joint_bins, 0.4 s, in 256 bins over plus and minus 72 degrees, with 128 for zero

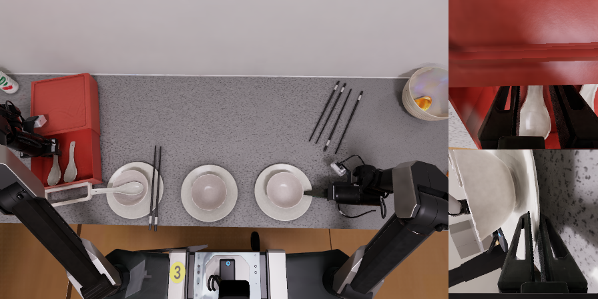R joints -19 123 -44 29 62 -28, 248 -263 27, 8 87 -48, -3 -48 -88, 6. L joints 34 143 -123 66 -3 25, 371 578 25, 1 0 -100, 18 -98 0, 29. Camera 151 11 843, 28 0 -96, 1 -100 1

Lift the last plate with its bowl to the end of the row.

128 128 128 128 127 129 75 128 128 128 128 128 128 0
